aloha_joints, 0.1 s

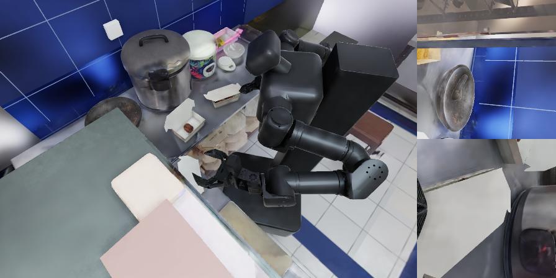R joints 62 -24 -21 -93 -28 -30 33, 158 -412 76, 84 29 -47, 33 -95 0, 0. L joints 82 8 59 -158 55 5 -25, 268 334 395, 94 -25 -24, -26 -97 3, 95. Camera 121 708 1194, 12 -52 -84, -97 -23 0
[1.437, 0.146, 1.023, -2.762, 0.962, 0.088, -0.436, 1.00, 1.085, -0.418, -0.363, -1.628, -0.483, -0.524, 0.582, 0.00]

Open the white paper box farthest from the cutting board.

[1.437, 0.146, 1.023, -2.762, 0.962, 0.088, -0.436, 1.00, 1.123, -0.425, -0.381, -1.690, -0.492, -0.492, 0.563, 0.00]
